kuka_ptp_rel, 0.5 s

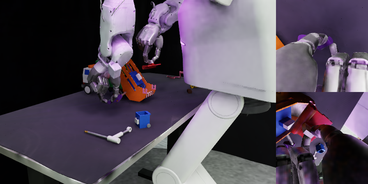R joints 113 -40 -32 110 -106 9 15, 346 -34 175, -11 2 -99, -48 -88 4, 7, tips -35 -87 194, -32 -100 192, -18 -75 99, 1 -78 91, 19 -87 80. L joints 125 -7 -85 105 -17 -22 -15, 397 196 45, -25 -6 -97, 90 35 -25, 12, tips -39 85 193, -39 105 193, -17 75 101, 3 76 93, 21 82 84. Camera -227 922 338, 54 -80 -26, -83 -56 0

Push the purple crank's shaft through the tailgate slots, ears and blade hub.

R: PTP_REL {A1 1.20, A2 2.69, A3 -1.00, A4 4.44, A5 -6.25, A6 -0.06, A7 -3.13}
R: GRIP(0.0)
L: PTP_REL {A1 -0.63, A2 -0.84, A3 0.90, A4 -2.37, A5 -8.18, A6 2.84, A7 2.37}
L: GRIP(0.0)
